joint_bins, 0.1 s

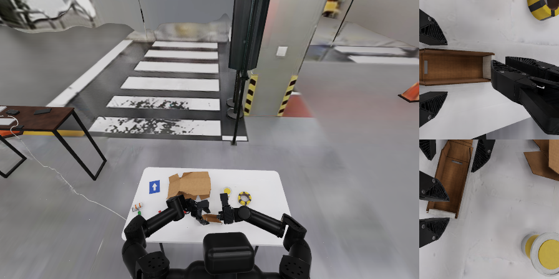R joints -51 -33 76 -101 -120 30 -72, 409 -34 75, 29 8 -95, 16 -99 -4, 28. L joints -48 42 -73 -89 17 21 -49, 414 57 38, -4 -60 -80, -100 6 1, 69. Camera -52 58 1299, 70 1 -71, 3 -100 2

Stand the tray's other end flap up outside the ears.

125 126 131 128 137 138 143 89 128 131 130 111 131 151 139 144
